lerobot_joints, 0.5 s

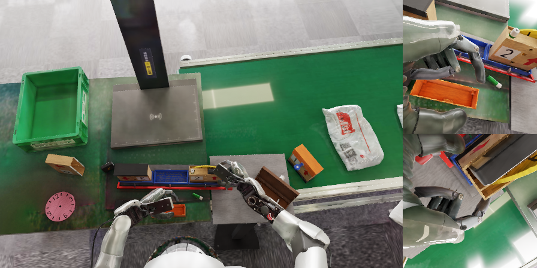R joints -42 -26 66 -74 -13 -19 13, 461 -119 86, 2 72 -69, 100 -4 -1, 57, tips 23 105 122, 22 172 124, 2 108 56, -15 114 66, -36 110 60. L joints -9 3 -15 -101 -21 -46 12, 315 77 146, -32 -73 -60, -93 35 7, 37, tips 21 -110 125, 23 -157 127, 2 -109 60, -15 -115 69, -37 -114 64. Camera 73 -34 1300, 43 -1 -90, -3 -100 -1
{"right_j1.pos": -42.1, "right_j2.pos": -25.5, "right_j3.pos": 65.9, "right_j4.pos": -73.7, "right_j5.pos": -12.5, "right_j6.pos": -18.9, "right_j7.pos": 13.4, "right_grip.pos": 63, "right_thumb_x.pos": 22.5, "right_thumb_y.pos": 105.5, "right_thumb_z.pos": 122.5, "right_index_x.pos": 22.4, "right_index_y.pos": 172.3, "right_index_z.pos": 123.8, "right_middle_x.pos": 1.8, "right_middle_y.pos": 107.6, "right_middle_z.pos": 56.2, "right_ring_x.pos": -14.9, "right_ring_y.pos": 114.3, "right_ring_z.pos": 65.7, "right_little_x.pos": -36.0, "right_little_y.pos": 109.9, "right_little_z.pos": 60.4, "left_j1.pos": -8.6, "left_j2.pos": 2.9, "left_j3.pos": -15.0, "left_j4.pos": -101.3, "left_j5.pos": -21.3, "left_j6.pos": -46.1, "left_j7.pos": 12.0, "left_grip.pos": 40, "left_thumb_x.pos": 20.9, "left_thumb_y.pos": -110.4, "left_thumb_z.pos": 124.6, "left_index_x.pos": 22.6, "left_index_y.pos": -157.4, "left_index_z.pos": 127.0, "left_middle_x.pos": 1.7, "left_middle_y.pos": -109.1, "left_middle_z.pos": 60.2, "left_ring_x.pos": -14.8, "left_ring_y.pos": -114.9, "left_ring_z.pos": 68.7, "left_little_x.pos": -36.9, "left_little_y.pos": -114.3, "left_little_z.pos": 64.4}

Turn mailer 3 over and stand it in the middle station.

{"right_j1.pos": -42.3, "right_j2.pos": -25.2, "right_j3.pos": 65.9, "right_j4.pos": -73.8, "right_j5.pos": -12.3, "right_j6.pos": -19.3, "right_j7.pos": 13.4, "right_grip.pos": 68, "right_thumb_x.pos": 22.5, "right_thumb_y.pos": 106.0, "right_thumb_z.pos": 122.2, "right_index_x.pos": 22.4, "right_index_y.pos": 172.3, "right_index_z.pos": 123.8, "right_middle_x.pos": 1.8, "right_middle_y.pos": 107.6, "right_middle_z.pos": 56.2, "right_ring_x.pos": -14.9, "right_ring_y.pos": 114.3, "right_ring_z.pos": 65.6, "right_little_x.pos": -36.0, "right_little_y.pos": 109.9, "right_little_z.pos": 60.4, "left_j1.pos": -8.6, "left_j2.pos": 2.9, "left_j3.pos": -15.0, "left_j4.pos": -101.3, "left_j5.pos": -21.3, "left_j6.pos": -46.1, "left_j7.pos": 12.0, "left_grip.pos": 40, "left_thumb_x.pos": 20.9, "left_thumb_y.pos": -111.1, "left_thumb_z.pos": 124.1, "left_index_x.pos": 22.6, "left_index_y.pos": -156.6, "left_index_z.pos": 126.8, "left_middle_x.pos": 1.7, "left_middle_y.pos": -109.1, "left_middle_z.pos": 60.1, "left_ring_x.pos": -14.8, "left_ring_y.pos": -114.9, "left_ring_z.pos": 68.7, "left_little_x.pos": -36.9, "left_little_y.pos": -114.3, "left_little_z.pos": 64.4}
